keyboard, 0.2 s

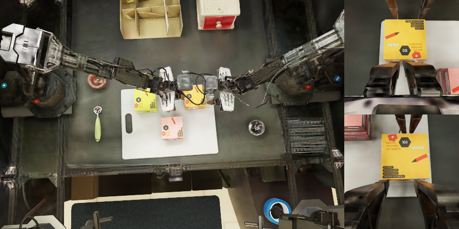R 136 940 259, -52 85 -2, -5 0 100, 40. L 38 942 266, 60 80 4, 7 0 -100, 4. Camera 1002, 0 98 20, 100 0 0

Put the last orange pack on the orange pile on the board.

R> d6 f5 w2 i1 l1 x1 L> a5 f4 s1 j1 x1
